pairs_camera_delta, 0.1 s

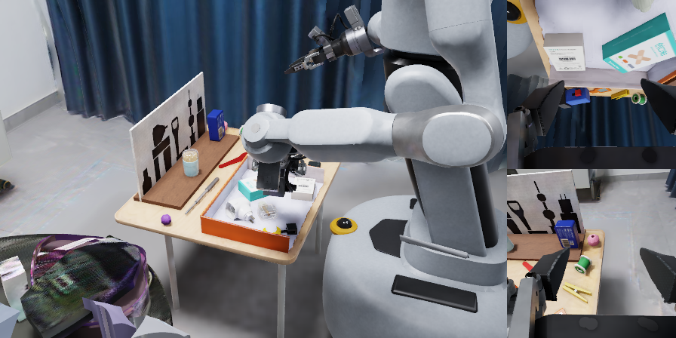R 106 -293 1545, -86 31 40, 26 -42 87, 73. L 66 11 1267, 13 25 96, -98 -9 15, 79. Camera 756, -1 -86 -51

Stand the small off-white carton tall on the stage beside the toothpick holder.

R: position x=+0 y=+0 z=+0 grip=+1 | L: position x=+22 y=+13 z=+1 rotation rx=+0.0 ry=+0.1 rz=-0.2 grip=+1
